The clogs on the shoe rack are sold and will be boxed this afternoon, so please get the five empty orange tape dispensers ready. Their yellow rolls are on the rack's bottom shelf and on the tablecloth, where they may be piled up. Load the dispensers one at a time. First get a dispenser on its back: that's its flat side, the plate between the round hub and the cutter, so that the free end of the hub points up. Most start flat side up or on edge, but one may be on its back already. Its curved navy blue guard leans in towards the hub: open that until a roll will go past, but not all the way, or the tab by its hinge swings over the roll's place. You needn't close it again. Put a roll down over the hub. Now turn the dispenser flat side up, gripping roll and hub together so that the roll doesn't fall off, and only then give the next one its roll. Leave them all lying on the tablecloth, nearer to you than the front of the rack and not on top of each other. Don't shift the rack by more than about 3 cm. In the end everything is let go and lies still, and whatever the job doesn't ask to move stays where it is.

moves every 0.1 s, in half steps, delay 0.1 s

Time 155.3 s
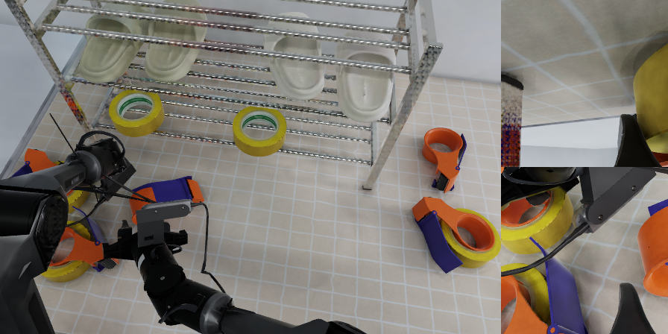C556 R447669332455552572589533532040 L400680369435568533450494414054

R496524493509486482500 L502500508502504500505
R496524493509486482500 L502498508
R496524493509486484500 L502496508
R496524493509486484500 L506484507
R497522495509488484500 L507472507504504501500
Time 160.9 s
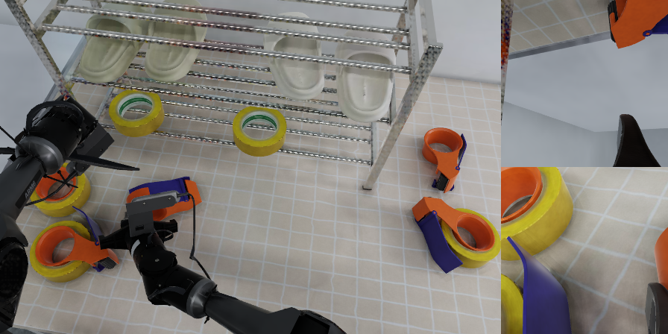C556 R440679341454552572589528537009 L400644364438569536450501413036

R508512509508494488492 L560444453511480453500
R510512508508496488492 L577442447511480445500
R510482510510494490492 L594464452510480439500
R510452510512494491492 L603484456509478435500
R519424512512490489492 L605510464505476436500
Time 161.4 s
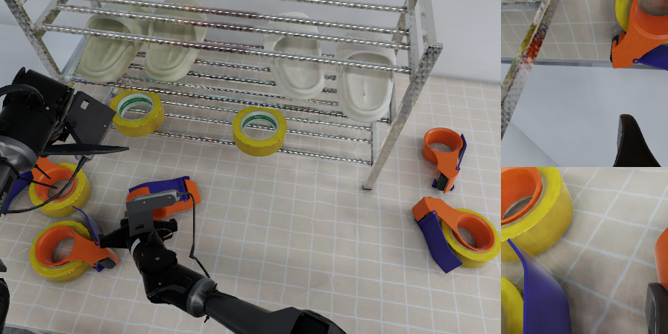C556 R440679341454552572589528537009 L415634355460585536469524408036

R527400513512486489492 L606524470503472436500
R557386519516476489492 L608526471501470434500
R583386524518468490492 L608524470497468435500
R604396517523464493492 L607520466493468436500
R614406509525462495492 L609514463489466437500
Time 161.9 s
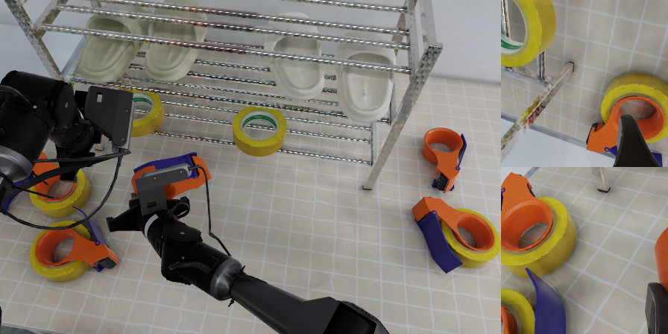C556 R452659344446550568584526547009 L436637350493594534501534406036

R618418488528462496492 L608508461485466438500
R617424472530462496492 L608502459483466438500
R615430454531464500492 L606496458479468439500
R615436442533466501492 L605492456477468439500
R610444428533470503492 L603484454473470440500
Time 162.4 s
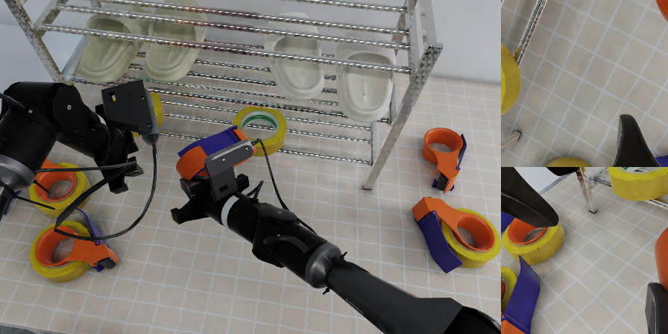C556 R476646340434542562574523563009 L455636344521594528530521407036

R608448420534472505492 L603478454471470441500
R604454409534474507492 L599472453467470441500
R601458404535478509492 L596466452466472442500
R593466395537480509492 L592460452462474445500
R588470392538482508492 L588456451460474445500
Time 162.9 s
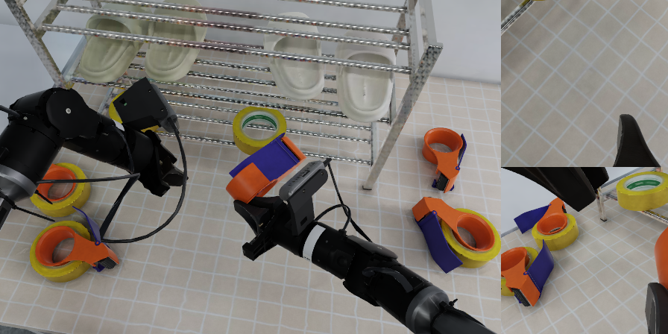C556 R502636322423526558563518576009 L476629335554582519552485416036

R570476404534486507492 L584452450456476446500
R554480417532488506492 L579450449454478446500
R534486438527490505492 L578464453451484449500
R524490450523492503492 L577478458447488450500
R515492464520494500492 L572506465447494452500
